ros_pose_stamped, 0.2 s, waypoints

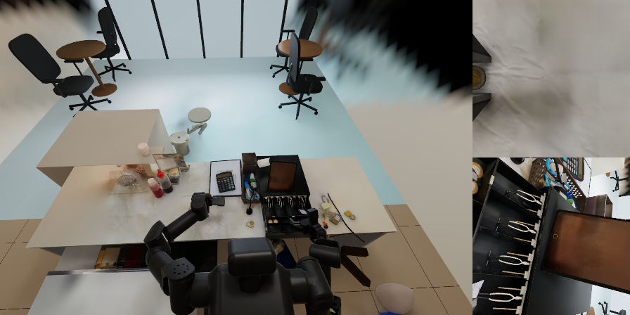R 366 -321 162, 81 23 -55, 28 -96 1, 107. L 466 220 13, 0 0 -100, -100 -2 0, 33. Camera -89 47 1243, 64 -2 -77, -4 -100 0
right_pose: {position: {x: 0.3658, y: -0.3205, z: 0.1623}, orientation: {x: -0.870, y: -0.127, z: -0.472, w: 0.064}}
right_gripper: {position: 0.1066}
left_pose: {position: {x: 0.4663, y: 0.2201, z: 0.0134}, orientation: {x: 0.713, y: -0.701, z: 0.001, w: 0.001}}
left_gripper: {position: 0.0327}

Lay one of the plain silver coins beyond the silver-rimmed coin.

left_pose: {position: {x: 0.4664, y: 0.2203, z: 0.0098}, orientation: {x: 0.714, y: -0.700, z: 0.001, w: 0.001}}
left_gripper: {position: 0.0399}
